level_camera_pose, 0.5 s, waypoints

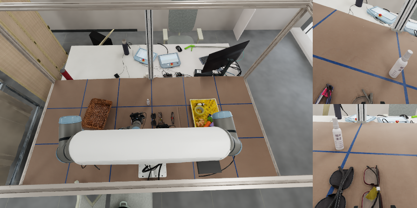R 66 1546 539, -11 55 83, 99 0 13, 51. L -164 1468 603, 2 65 76, 95 -26 19, 24. Camera 1585, 1 89 45, 100 -1 0
R517886385489555583599500513051 L459867401502565576595474519024

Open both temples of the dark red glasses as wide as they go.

R516892393488543590599500513051 L460856421532579552572444541018
